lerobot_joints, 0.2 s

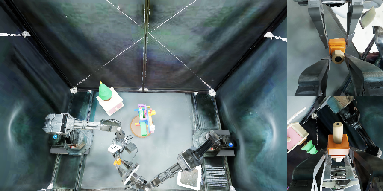R joints 33 47 -18 -95 68 -23, -157 148 148, 57 81 -12, -60 52 61, 35. L joints 4 -1 26 -44 75 50, -123 159 173, -68 4 -73, -62 51 59, 21. Camera -217 19 1256, 44 -1 -90, 1 -100 2
{"right_j1.pos": 32.6, "right_j2.pos": 47.2, "right_j3.pos": -18.0, "right_j4.pos": -94.9, "right_j5.pos": 67.7, "right_j6.pos": -22.8, "right_grip.pos": 56, "left_j1.pos": 3.8, "left_j2.pos": -0.7, "left_j3.pos": 26.2, "left_j4.pos": -43.9, "left_j5.pos": 75.4, "left_j6.pos": 50.4, "left_grip.pos": 34}

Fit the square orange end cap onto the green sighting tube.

{"right_j1.pos": 32.4, "right_j2.pos": 47.2, "right_j3.pos": -18.1, "right_j4.pos": -95.0, "right_j5.pos": 67.8, "right_j6.pos": -22.8, "right_grip.pos": 0, "left_j1.pos": 3.1, "left_j2.pos": 0.1, "left_j3.pos": 26.3, "left_j4.pos": -43.9, "left_j5.pos": 75.2, "left_j6.pos": 50.5, "left_grip.pos": 0}
